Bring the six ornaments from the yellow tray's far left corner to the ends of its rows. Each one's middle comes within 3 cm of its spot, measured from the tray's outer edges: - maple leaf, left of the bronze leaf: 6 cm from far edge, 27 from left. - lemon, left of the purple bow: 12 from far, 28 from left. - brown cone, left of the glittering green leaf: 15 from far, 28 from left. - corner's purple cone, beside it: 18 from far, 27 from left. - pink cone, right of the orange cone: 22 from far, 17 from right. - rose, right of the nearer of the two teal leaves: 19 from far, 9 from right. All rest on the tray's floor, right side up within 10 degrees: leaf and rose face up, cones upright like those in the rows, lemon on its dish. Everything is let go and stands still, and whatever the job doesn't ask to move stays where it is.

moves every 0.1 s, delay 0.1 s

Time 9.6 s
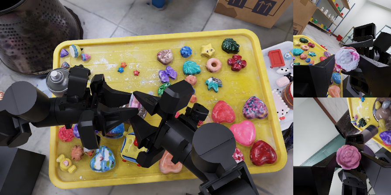C571 R495617290430522568471578445043 L500618289600497509505434425043

L500501500500500500519
L500500500500500500512
hold
hold
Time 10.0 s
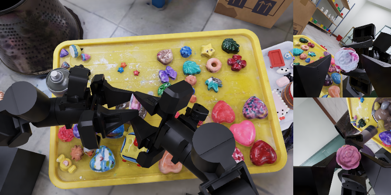C571 R495617290430523568472578444043 L500618289600496509504434425061

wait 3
R505499498501501498500 L495501501499499501500
R511500496501502497500 L490499503499498502500
R523504500506504488500 L494494513498495508500
R531509503510505480500 L501489523498493513500
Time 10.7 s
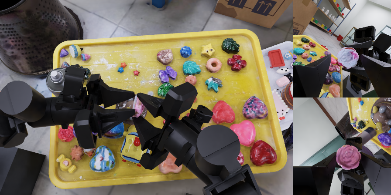C571 R499617290433525570475581447043 L498616291599500512509433427061

R538514510513504470500 L509486536496490522500
R541517515513504465500 L513488544493489529500
R543519518512501463500 L504494546491488533500
R542520518510499463500 L493502544489488535500
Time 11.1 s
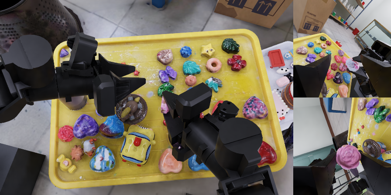C571 R515624294451539578514592463043 L501613308589538524544436436061

R542520519507497463500 L475514537488488535472
R541520519506495463500 L461522532487489534472
R542520519503493465500 L452530525486490532485
R542520518501491465500 L448530520486490530507
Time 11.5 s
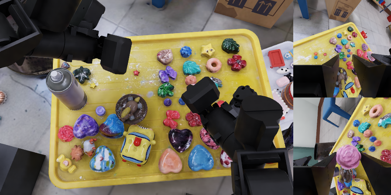C571 R532632302468554578560575473043 L486621321557578525579456456034

R542519518500488466500 L446533517486492528500
R542520518499486468500 L445533515487493527500
R542520518497484470500 L446534514486497526500
R541520518496482470500 L447536513485499526500
